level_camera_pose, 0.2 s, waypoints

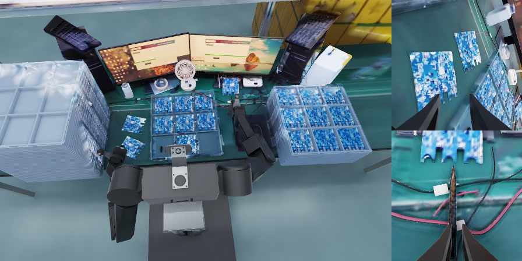R 244 1218 792, 0 71 70, 100 0 1, 12. L -423 1128 462, -7 61 79, 40 -71 58, 35. Camera 1250, -1 89 46, 100 1 0
R561804448500571570600500501012 L394782366493561579540429558035

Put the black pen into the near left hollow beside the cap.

R560807447499573569600500501012 L394782366493561579540429558034
